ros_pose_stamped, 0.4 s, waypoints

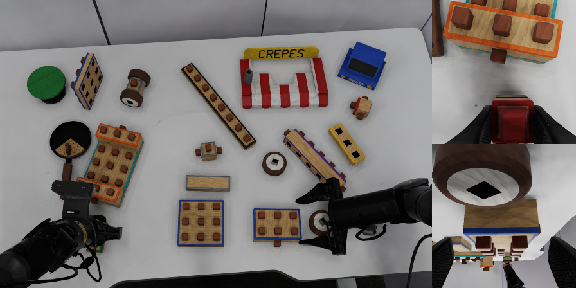R 235 -204 50, 6 71 -70, -100 9 1, 77. L 254 216 54, 37 -4 -93, -13 -99 0, 31. Camera 24 -13 940, 40 -2 -92, -6 -100 0
right_pose: {position: {x: 0.2355, y: -0.2036, z: 0.0499}, orientation: {x: -0.622, y: 0.680, z: 0.264, w: 0.283}}
right_gripper: {position: 0.0767}
left_pose: {position: {x: 0.2540, y: 0.2163, z: 0.0544}, orientation: {x: 0.980, y: -0.062, z: 0.189, w: 0.011}}
left_gripper: {position: 0.0309}

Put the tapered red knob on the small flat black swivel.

right_pose: {position: {x: 0.2356, y: -0.2035, z: 0.0497}, orientation: {x: -0.622, y: 0.681, z: 0.264, w: 0.283}}
right_gripper: {position: 0.0775}
left_pose: {position: {x: 0.2425, y: 0.2225, z: 0.0393}, orientation: {x: 0.985, y: -0.060, z: 0.164, w: 0.001}}
left_gripper: {position: 0.0000}
